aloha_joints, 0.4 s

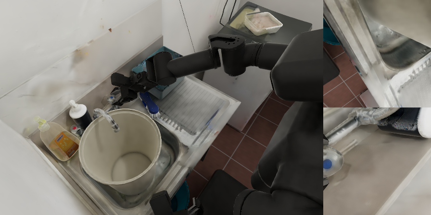R joints -73 -3 95 -42 -63 21 3, 677 70 214, 62 47 -63, 74 -62 27, 45. L joints 48 5 25 -159 -29 63 -88, 170 250 234, 35 -57 -75, -54 -77 33, 107. Camera 142 368 933, 37 -45 -81, -78 -63 -1
[0.840, 0.081, 0.431, -2.772, -0.506, 1.107, -1.530, 1.00, -1.266, -0.046, 1.655, -0.738, -1.097, 0.366, 0.058, 0.42]

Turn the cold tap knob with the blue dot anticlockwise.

[0.840, 0.081, 0.431, -2.772, -0.506, 1.107, -1.530, 1.00, -1.298, -0.023, 1.768, -0.664, -0.960, 0.245, 0.234, 0.59]
